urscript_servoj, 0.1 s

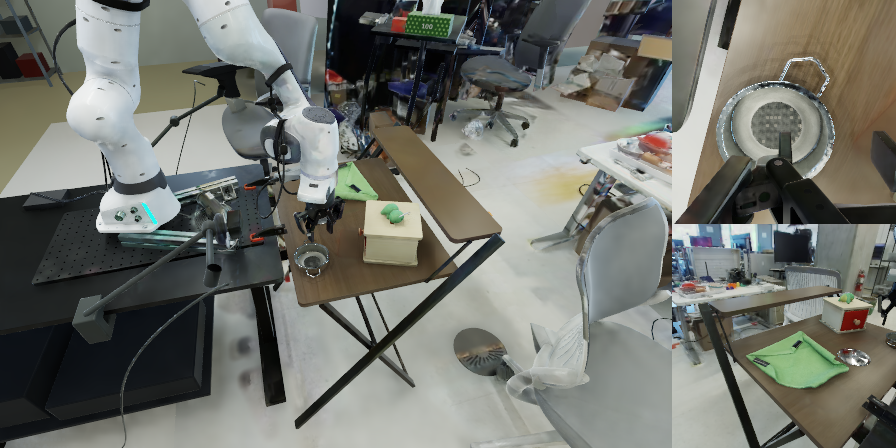R joints -2 22 -20 -135 16 154 33, 459 -205 79, -2 2 -100, 93 37 -1, 57. Camera 352 -908 733, 16 74 -66, 98 -21 0
servoj([-0.0404, 0.3900, -0.3515, -2.3506, 0.2864, 2.6932, 0.5682])
rq_move(92)

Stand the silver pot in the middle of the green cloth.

servoj([-0.0555, 0.4161, -0.3429, -2.3283, 0.2949, 2.7119, 0.5445])
rq_move(93)
